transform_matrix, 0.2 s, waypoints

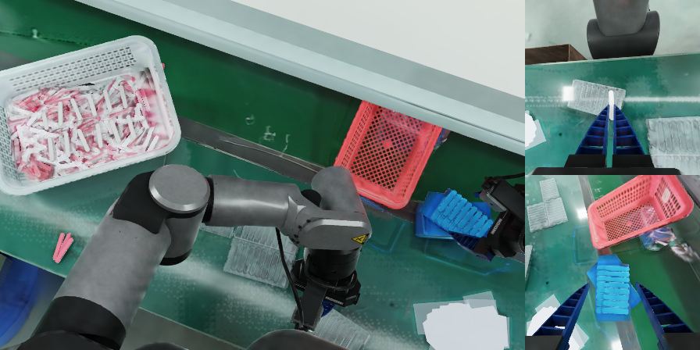R 480 -226 96, 16 57 -81, 96 -27 0, 85. L 230 -28 35, -46 -10 -88, -1 99 -11, 7. Camera 109 32 1129, 28 11 -95, 36 -93 0
right matrix: 0.215 0.964 0.159 0.480 0.780 -0.267 0.567 -0.226 0.588 0.002 -0.809 0.096; gripper: 0.085
left matrix: -0.885 -0.010 -0.465 0.230 0.042 0.994 -0.100 -0.028 0.463 -0.108 -0.880 0.035; gripper: 0.007

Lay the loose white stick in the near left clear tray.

right matrix: 0.212 0.964 0.160 0.480 0.780 -0.266 0.567 -0.226 0.589 0.004 -0.808 0.096; gripper: 0.086
left matrix: -0.884 -0.007 -0.468 0.230 0.044 0.994 -0.099 -0.028 0.466 -0.108 -0.878 0.033; gripper: 0.002
